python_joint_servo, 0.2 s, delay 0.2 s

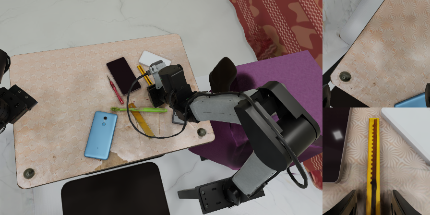R joints 22 106 43 17 3 3, 395 -157 15, 66 21 -72, 31 -95 0, 36. L joints -16 94 81 -73 -7 -56, 301 244 153, 10 10 -99, 65 -76 -1, 97. Camera 62 1 728, 33 -21 -92, -25 -96 14
right.servo_j([0.391, 1.848, 0.743, 0.300, 0.058, 0.055])
right.gripper.move(0.036)
left.servo_j([-0.280, 1.638, 1.411, -1.274, -0.116, -0.978])
left.gripper.move(0.097)

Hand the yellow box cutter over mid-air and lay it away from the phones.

right.servo_j([0.388, 1.842, 0.750, 0.282, 0.054, 0.057])
right.gripper.move(0.000)
left.gripper.move(0.098)
